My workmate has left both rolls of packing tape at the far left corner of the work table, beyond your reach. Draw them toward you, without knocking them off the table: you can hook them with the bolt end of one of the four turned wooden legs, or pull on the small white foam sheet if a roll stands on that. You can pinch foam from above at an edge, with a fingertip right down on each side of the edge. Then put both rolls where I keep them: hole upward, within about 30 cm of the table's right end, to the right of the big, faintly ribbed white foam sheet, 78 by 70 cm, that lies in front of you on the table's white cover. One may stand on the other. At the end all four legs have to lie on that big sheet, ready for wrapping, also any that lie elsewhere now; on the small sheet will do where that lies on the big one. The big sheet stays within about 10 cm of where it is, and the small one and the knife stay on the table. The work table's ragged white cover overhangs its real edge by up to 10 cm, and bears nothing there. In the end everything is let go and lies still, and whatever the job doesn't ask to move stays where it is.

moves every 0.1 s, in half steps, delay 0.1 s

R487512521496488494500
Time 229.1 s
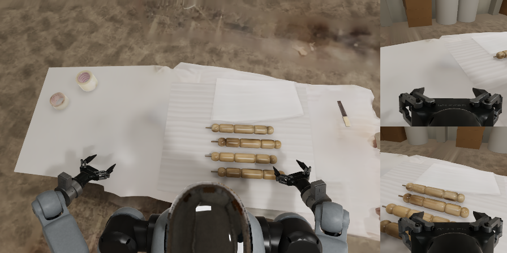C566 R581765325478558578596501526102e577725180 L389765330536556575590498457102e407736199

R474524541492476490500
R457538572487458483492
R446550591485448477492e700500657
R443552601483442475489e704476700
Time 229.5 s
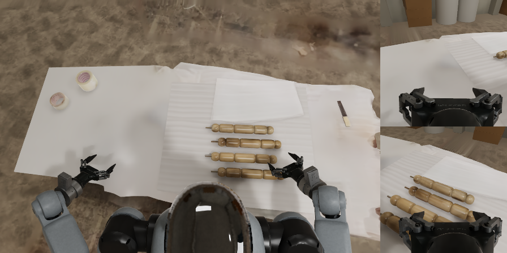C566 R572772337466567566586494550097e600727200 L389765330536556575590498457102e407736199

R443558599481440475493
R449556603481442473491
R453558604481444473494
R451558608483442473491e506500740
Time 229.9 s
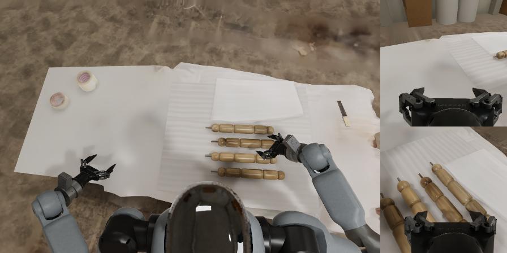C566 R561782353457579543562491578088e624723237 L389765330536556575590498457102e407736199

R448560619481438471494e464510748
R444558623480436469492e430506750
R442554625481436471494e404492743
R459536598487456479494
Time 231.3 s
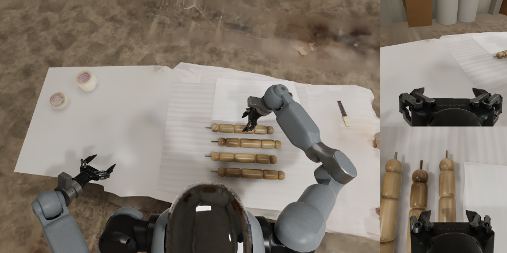C566 R545799384466594503505499600075e607722300 L389765330536556575590498457102e407736199

R500576494
R498574494
R498552496
R498538496e496500504
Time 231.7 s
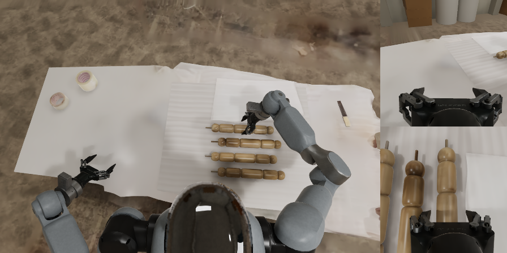C566 R545811383466594503505499600075e604725300 L389765330536556575590498457102e407736199

R498518498500500500460e502492506
R502506498500500498460
R502498500500500500460
R498498500500500500460
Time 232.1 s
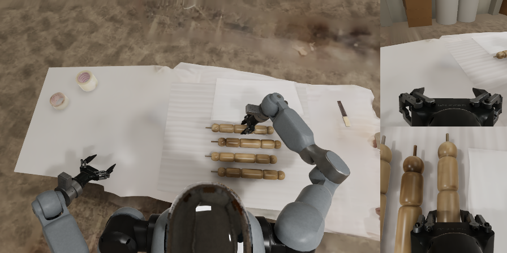C566 R545815383466594503506499600049e604725300 L389765330536556575590498457102e407736199

R498498500500500500460
R498498500500500500460
R498472500 L522504509502502500500
R498444500 L545510520502504498500
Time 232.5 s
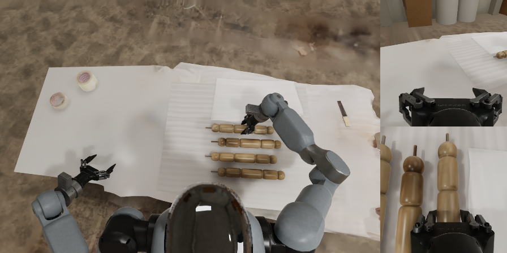C566 R545814383466594503506499600049e604725300 L389765331536556575590498457102e407736199

R481410517506504510490 L580514534504508498494
R465392528511508517490 L598518543506508498494e514512505
R434410547518516535490 L614518547508510496492e516514507
R409432564522524549490 L616518546508510496495
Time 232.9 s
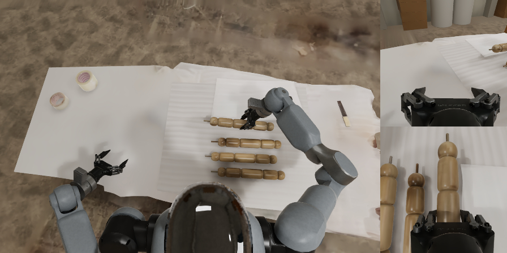C566 R541798386458590509511496599049e607723298 L404769338540553574589498454096e410739200

R403450559521530553490 L614518549508510496493
R401448555521530553490 L616518548508512496495
R402442551517534553490 L614520549508510496492e503520526
R406442547513536553490 L614520549508510496494e501518528
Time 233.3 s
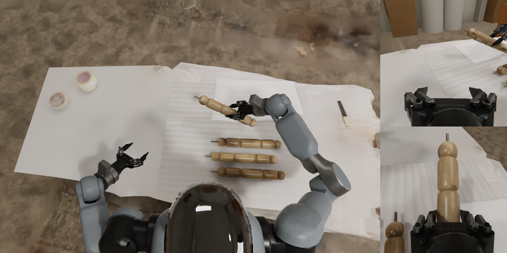C566 R523787399434567533535489593049e604734291 L427773347546548574585498448089e414744205

R414446538507538552490 L616520544506512496492
R419450532501540552490 L614520547506510496495
R429460521494540550490 L608522545506508496493
R435468515490542549490 L604520543506508496495e502522544
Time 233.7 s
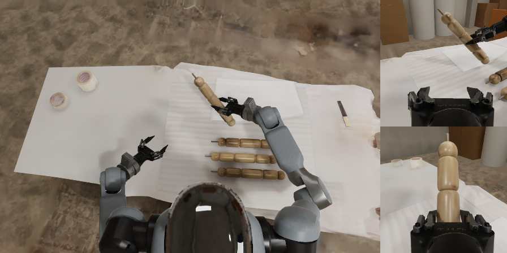C566 R507778407428541555562504578049e591747281 L449777357552544573582499442080e415749212

R444480507486542547490 L578516534506508498495e490514535
R448486501482542547490 L555514521504506498500
R458498494476542545490 L525510511
R463504490474540545490e419528444 L510504504
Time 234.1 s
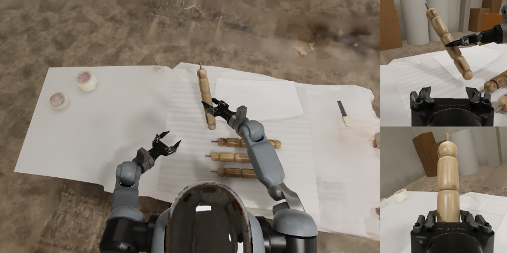C566 R498777409437527573577534554049e573759269 L463780363556540572579500439075e416752218

R469508485470538544490e431518449 Le476492503
R475512481466536538490 Le472490503
R473508477464536538490 L500504498
R479502479462536538490
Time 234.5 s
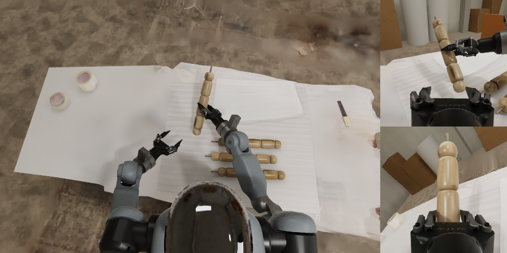C566 R493781406452531582574564519049e557763259 L464780363556540572579500439075e414752218

R485504479462532536490e490500492
R487502479463528532490e510500506
R487500483473520523490 Le478492503
R490490490483514517490 Le478492503
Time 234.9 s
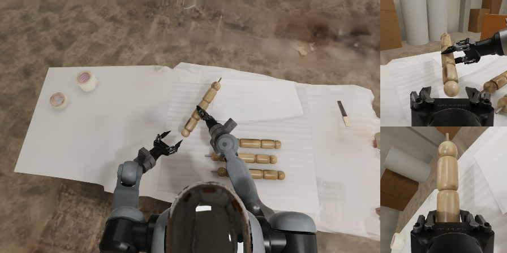C566 R491785401462545581557580482049e551764256 L464780363556540572579499439075e413752218

R492488496492508510490e504500508
R494488500e510500508
R498488502
R498490504
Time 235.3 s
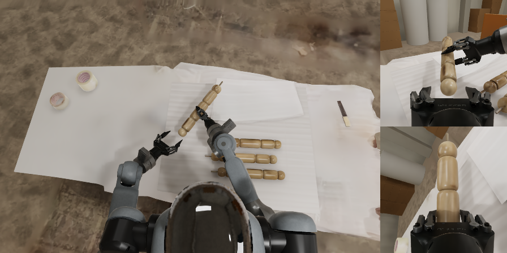C566 R490785400464548580551582474049e552764257 L464780363556540572579500439075e411751218

R498490504
R498492502
R498494500
R498496500
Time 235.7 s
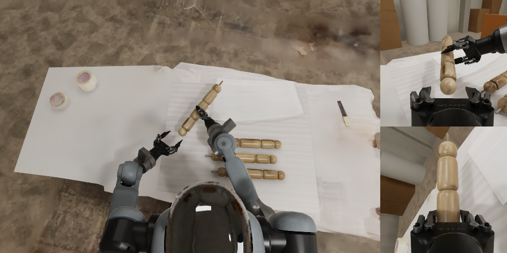C566 R491784400464547580551582475049e552764257 L464780363556540572579500439075e411751219

hold
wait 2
L515502517
L530502535
L549504562
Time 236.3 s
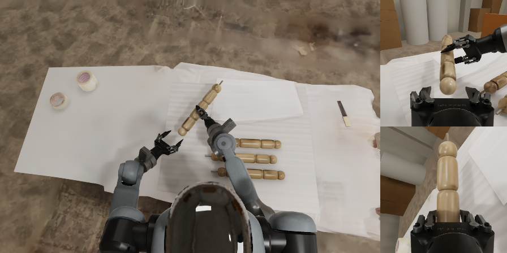C566 R490784400464547581551582475049e552764257 L466781365556540572579500439075e412752221

L562508577
L566516579
L560524573e518522585
L545528558e507512568
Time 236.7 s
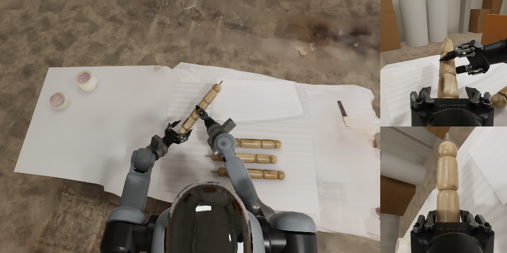C566 R490784400464547581551582475049e552764257 L478783379556540573579500439075e417758235

L534526544
L524520531
L519512523
L509506514500502500460e489498521
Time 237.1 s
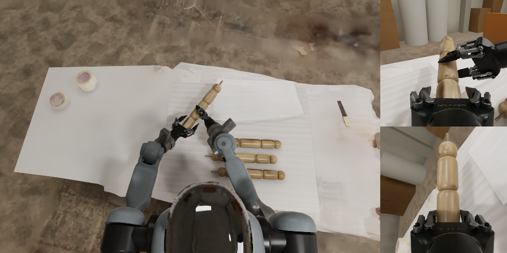C566 R490784400464547581551582475049e552764257 L484787387556540572579499439075e418760245

L504500506500502500460e481494515
L498500502500500502460
L502500502500500500460
L502500502500500500460
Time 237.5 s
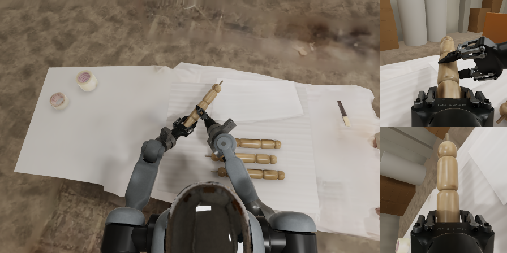C566 R490784400464547581551582475049e552764257 L485787389557540572579500438049e417759247

L500500500500500500460
R500500500500500500526
R500500500500500500526
R500500500500500500523
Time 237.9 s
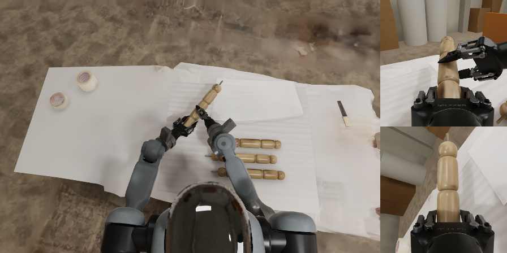C566 R490784400464546581551583475058e552764257 L485788389557541572579499438049e417759247

R502506500498500498508 L502492502
R502508498 L502490504
R502506498 L502492502
R502506498 L502492502
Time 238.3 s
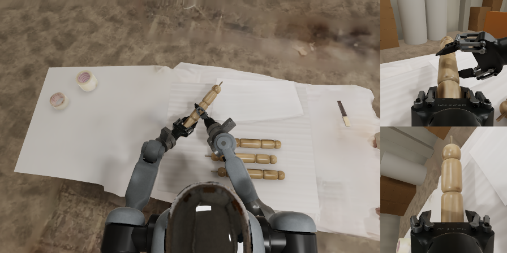C566 R490783401464546581551583476073e552764257 L484789388557541572579499438049e417759247

R513492475 L502494502
R522478453
R538456424504498498500e573498444 L475490513502504510490
R549442405506494496500e603492435 L449484522505506522490
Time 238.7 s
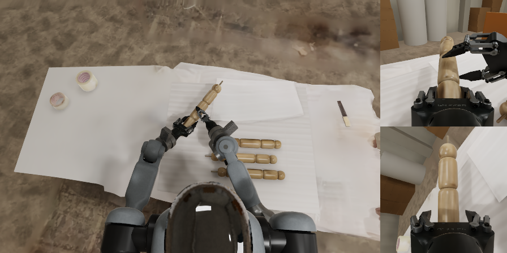C566 R493781394463547580551582475073e556763252 L484788389557541571578500438049e415759248

R549464432515474479500 L408472543510510536490
R538486466525456469500 L394466547510514544490e403452563
R547506488526450463494e652454533 L377462556510514550490
R550510490524450461494e650440547 L378466552510514550490
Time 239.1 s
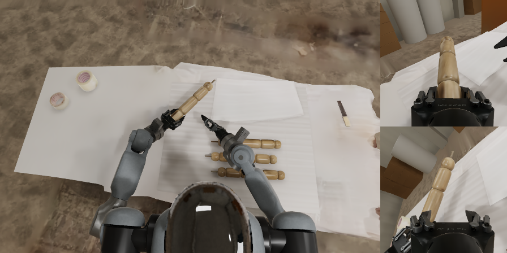C566 R500775382452543576565576498073e579759247 L467782397551550570570524432049e401752258

R549508488522450461492 L378468550510514550490
R549508486522450461495 L376466552508514550490
R553506485520450459493e617404562 L374462552509514552490
R555506485518448459495e609394569 L372460552509512552490e452436546
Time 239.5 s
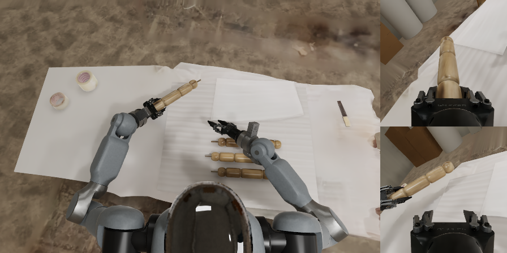C566 R508776379438546563576554536065e605746256 L443774406539561569548550428049e384738270

R559500485518448459493 L372460550509512552490e462440540
R561502485518450459495 L374458550509512552490
R559498483518450459492e557402553 L370454548507510552490
R561496481516450459494e549402552 L370454548507510552490
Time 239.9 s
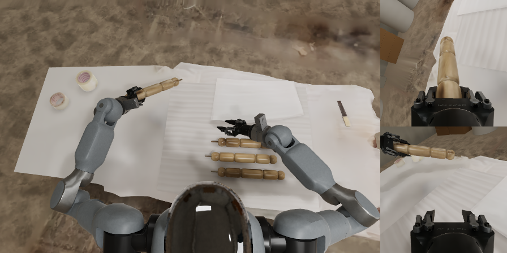C566 R518776374431558544567527569057e621727268 L420765416522569569518567428049e376725278

R561492483514450459492 L370452548507512554490
R559490481512452459494 L368454546505512554490
R545490488510466467494 L368452544505510554490
R534492494507476478500 L366452545505510554490e497470524
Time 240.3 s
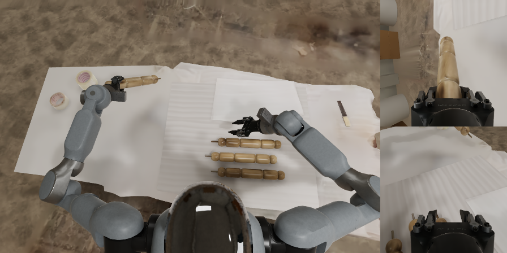C566 R530774370438574526541502591048e628711277 L393754427500570572478570432049e372714285

R514496495504488490500 L366452543503510554490e499476524
R506496504e506476510 L368452542501510554490
Re506478508 L368454540501512556490
L364454541501512558490
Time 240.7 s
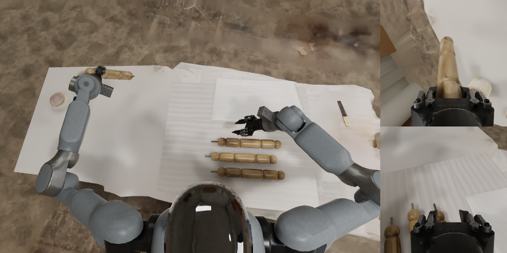C566 R531774369440576524536499593046e629707279 L372746434483566573449558436049e372708290

L358462537499510558490
L360466537497512558490
L360480535491512559490
Re504482508 L361492533485510557490
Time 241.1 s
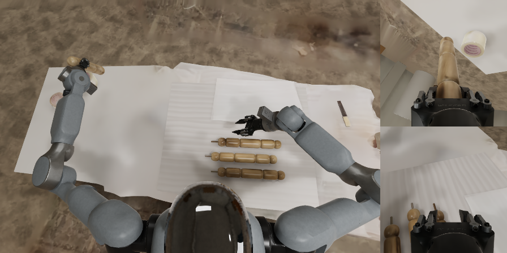C566 R531774369440576524536499593046e629706280 L347738443466556576422528444049e372703294

Re504478508 L391500521486506543490
L414502510489502529490
L450500502495500514490
L476498499
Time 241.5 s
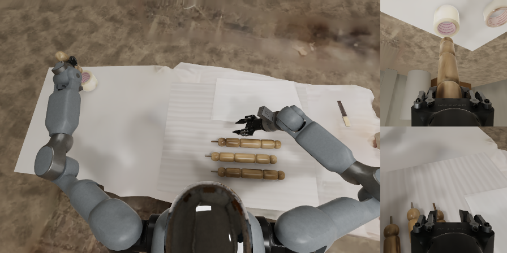C566 R531774369440576524536498593046e630704280 L330738447456552573415501448049e375699301

L488496499
L490496500
L490496500
L492496500
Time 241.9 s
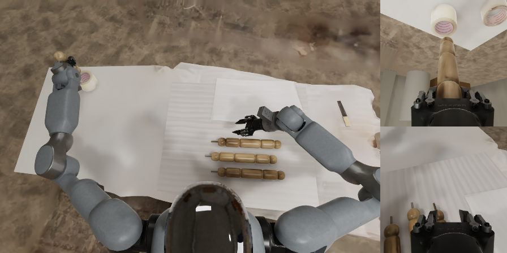C566 R531774369440576524536499593046e630703280 L328738447455552573415501448049e375698301

L496496500
hold
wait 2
L479506511
L459514524502500502490
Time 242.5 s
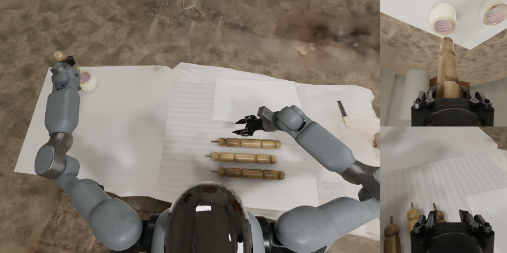C566 R531774369440576524536499593046e630703280 L327738448455551573415500448049e376698302

L449538522
L449558517
L466562504
L480554495
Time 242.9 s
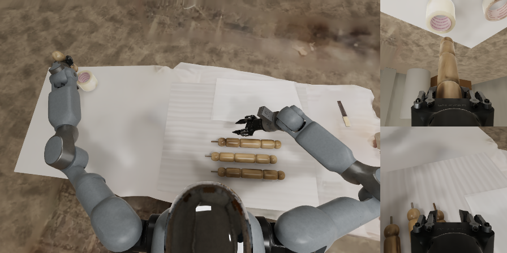C566 R531774369440576524536499593046e630703280 L321745454455550574414501448049e382698309

L504528490496500498490
L526508491490502494490
L538486496490504492490
L544482500490504490490
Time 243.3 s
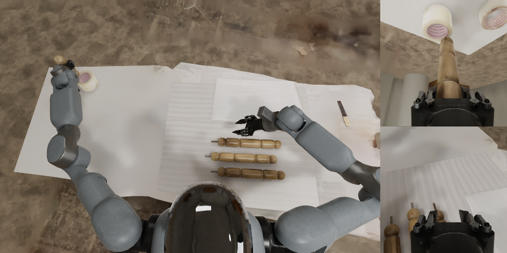C566 R531774369440576524536499593046e630703280 L321749451456554571415499448049e383698310

L552484497485506489490
L558484497483506489490
L560484497481508489490
L560486499481508489490
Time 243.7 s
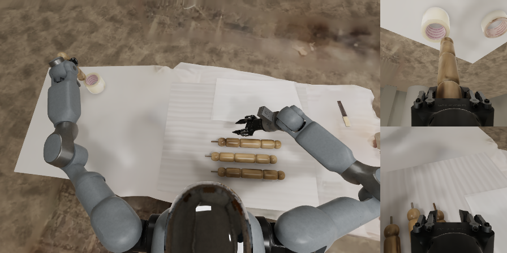C566 R531774369440576524536499593046e630703280 L329746450462565566413499450049e382695311

L562488501483506487490
L558490499483506487490
L561494487488506491490
L561494475490506498490
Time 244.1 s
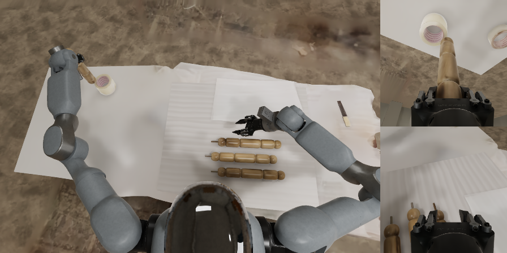C566 R531774369440576524536499593046e630703280 L341744449471575559412502453049e384689314

L570502463492508500490
L586498464496510500490
L581500470500512498490
L571500479502510498490e472486467
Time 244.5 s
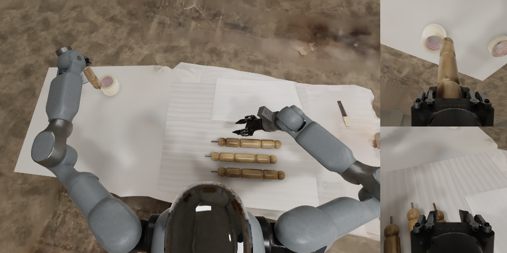C566 R531774369440576524536499593046e630703280 L354744441473578557410500457049e377686307

L526474495e488468491
L486448509
L426450496506490498490
L387472475508482496490
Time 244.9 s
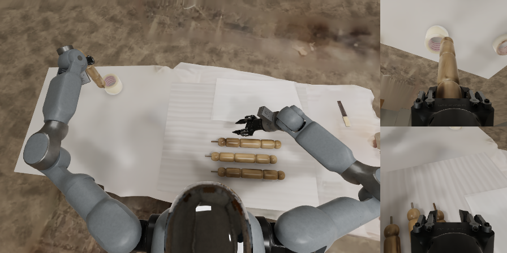C566 R531774369440576524536499593046e630703280 L355737441474577559409501459049e374683304

L363500451508476496490
L363510447512474495490
L375518446512476495490
L375520446512476495490
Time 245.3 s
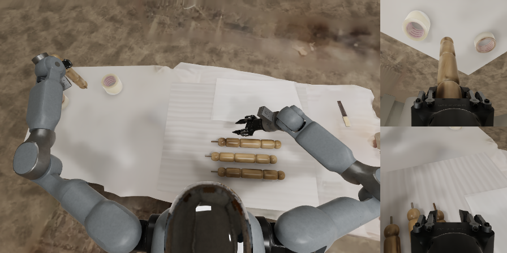C566 R531774369440576524536499593046e630703280 L329736433467573560417507445049e369682297

L373518446512476495490
L369518442512476493490
L371518442512476493490
L371516444510476496490
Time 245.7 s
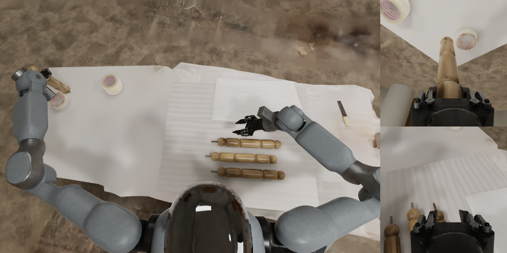C566 R531774369440576524536499593046e630703280 L305739423460569560427516433049e365683290

L402516457508480496490
L426512468506484498490
L467508486504494498490
L492504494
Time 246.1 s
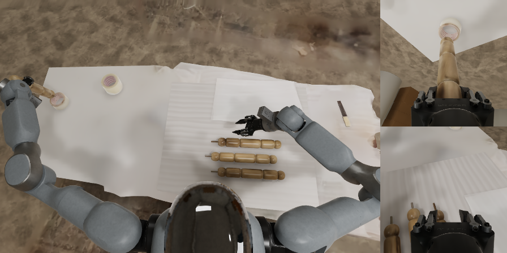C566 R531774369440576524536499593046e630703280 L286741415454566559436521426049e365684289

hold
hold
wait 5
L500526500
L500552500
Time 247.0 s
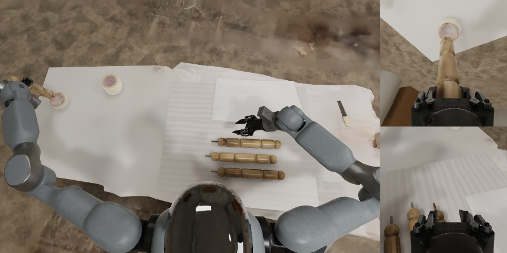C566 R531774369440576524536499593046e630703280 L286741415454566559436522426049e365685289

L512560493498504500490
L523548489498510500490
L541524484498518502490
L557508479496524502490
